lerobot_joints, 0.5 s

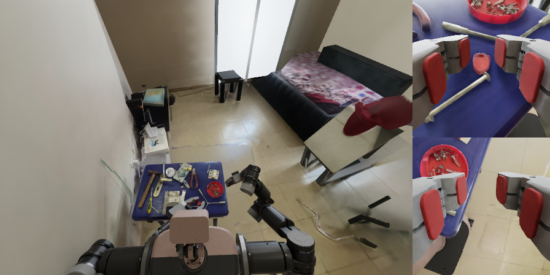R joints -43 104 -134 113 23 -136 -138, 454 -218 153, 32 13 -94, 36 -93 -1, 47. L joints -50 -110 159 -119 49 55 -3, 385 5 21, 64 -52 -56, -64 -77 -1, 40. Camera -84 -58 1225, 67 0 -74, -3 -100 -3
{"right_j1.pos": -42.6, "right_j2.pos": 104.2, "right_j3.pos": -134.4, "right_j4.pos": 113.2, "right_j5.pos": 22.6, "right_j6.pos": -135.6, "right_j7.pos": -138.3, "right_grip.pos": 44, "left_j1.pos": -50.1, "left_j2.pos": -109.7, "left_j3.pos": 159.1, "left_j4.pos": -118.7, "left_j5.pos": 48.9, "left_j6.pos": 55.3, "left_j7.pos": -2.6, "left_grip.pos": 38}

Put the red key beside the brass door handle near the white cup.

{"right_j1.pos": -42.6, "right_j2.pos": 104.2, "right_j3.pos": -134.4, "right_j4.pos": 113.2, "right_j5.pos": 22.6, "right_j6.pos": -135.6, "right_j7.pos": -138.3, "right_grip.pos": 43, "left_j1.pos": -50.2, "left_j2.pos": -109.5, "left_j3.pos": 158.4, "left_j4.pos": -118.2, "left_j5.pos": 48.6, "left_j6.pos": 54.5, "left_j7.pos": -2.8, "left_grip.pos": 41}
